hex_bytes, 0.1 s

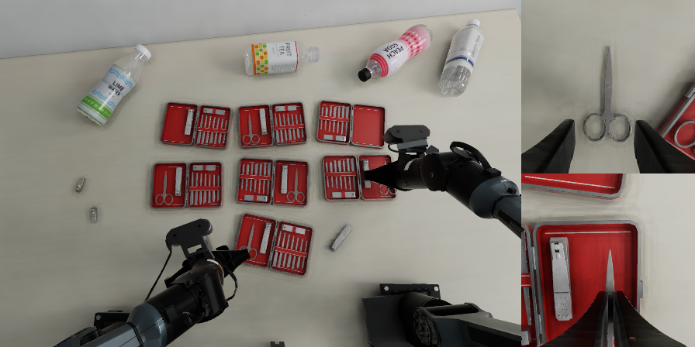R 288 664 158, 0 98 19, 100 0 1, 5. L -113 659 -26, -11 98 17, 94 4 35, 42. Camera 702, -1 97 24, 100 1 0

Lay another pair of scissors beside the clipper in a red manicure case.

800800800800800800FFF801801804800800800965
